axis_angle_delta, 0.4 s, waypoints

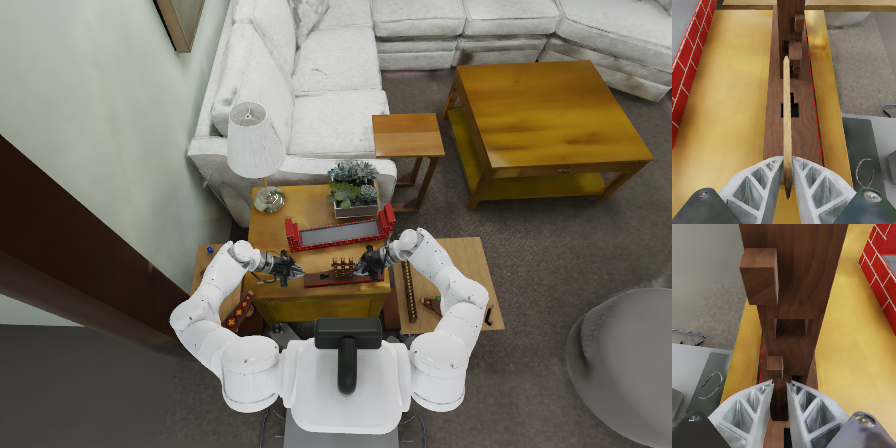R 436 -62 71, -7 70 -71, 100 9 -1, 13. L 428 160 73, 6 -70 -71, -100 -9 1, 5. Camera -98 8 1389, 50 1 -87, 0 -100 -1

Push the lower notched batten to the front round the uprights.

right position: 0.0 0.0 0.0; rotation: 0.60 -0.54 -0.59 0.1; gripper: 0.0
left position: 0.1 -1.1 0.0; rotation: -0.11 -0.99 -0.13 0.7; gripper: 0.2
